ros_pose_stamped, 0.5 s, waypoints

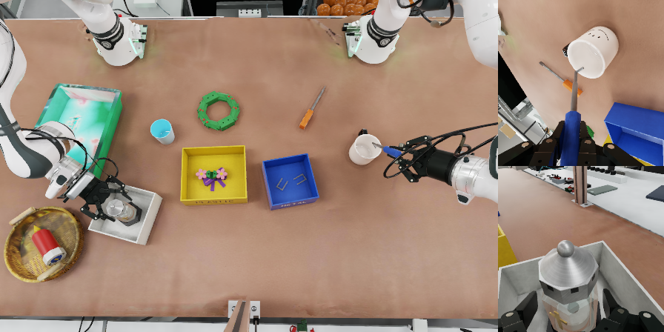R 682 -393 79, 48 71 -52, 83 -56 -1, 78. L 542 438 232, -54 -52 -66, 83 -19 -53, 20. Camera 860 33 1039, -32 -1 -95, 0 100 -1
right_pose: {position: {x: 0.6817, y: -0.3930, z: 0.0786}, orientation: {x: -0.773, y: -0.406, z: -0.430, w: 0.230}}
right_gripper: {position: 0.0779}
left_pose: {position: {x: 0.5416, y: 0.4384, z: 0.2323}, orientation: {x: -0.651, y: -0.637, z: 0.412, w: 0.002}}
left_gripper: {position: 0.0199}

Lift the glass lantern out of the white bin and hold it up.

right_pose: {position: {x: 0.6839, y: -0.3931, z: 0.0767}, orientation: {x: -0.774, y: -0.406, z: -0.430, w: 0.227}}
right_gripper: {position: 0.0778}
left_pose: {position: {x: 0.5369, y: 0.4387, z: 0.2067}, orientation: {x: -0.651, y: -0.637, z: 0.413, w: 0.002}}
left_gripper: {position: 0.0002}
